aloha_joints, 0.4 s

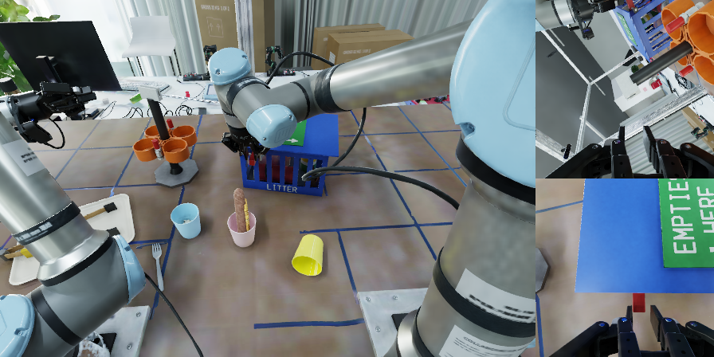R joints 123 -81 110 -134 -106 44, 453 -6 183, 33 -8 -94, -23 -97 0, 26. L joints -45 -118 -82 -162 24 305, 586 434 326, 37 -93 3, 52 18 -84, 22. Camera -144 -25 651, 73 -3 -68, -6 -100 -2
[-0.779, -2.064, -1.437, -2.832, 0.424, 5.330, 0.26, 2.149, -1.414, 1.914, -2.343, -1.844, 0.767, 0.31]

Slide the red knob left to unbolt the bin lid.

[-0.779, -2.064, -1.437, -2.832, 0.424, 5.330, 0.26, 2.142, -1.382, 1.930, -2.396, -1.843, 0.760, 0.31]
